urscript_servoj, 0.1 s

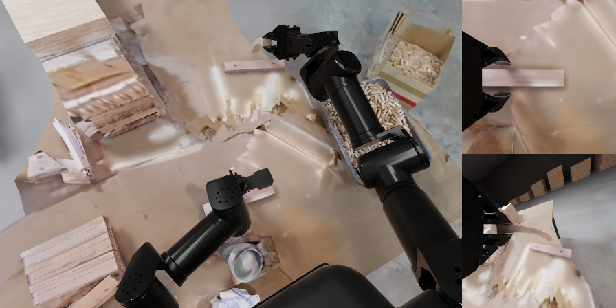R joints -49 -25 13 -47 -137 4 -48, 736 -369 264, 76 21 -62, -65 28 -71, 19. L joints -46 6 -85 -80 -15 64 -62, 386 -63 34, -2 -11 -99, -99 15 0, 64. Camera 206 42 1015, 31 -17 -93, -47 -88 0
servoj([-0.8514, -0.4313, 0.2302, -0.8145, -2.3848, 0.0749, -0.8382]) # right
rq_move(211) # right
servoj([-0.7986, 0.1034, -1.4779, -1.4006, -0.2681, 1.1146, -1.0866]) # left
rq_move(102) # left

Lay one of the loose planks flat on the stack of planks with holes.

rq_move(255) # right
servoj([-0.7911, 0.1020, -1.4744, -1.3902, -0.2680, 1.1121, -1.0772]) # left
rq_move(126) # left
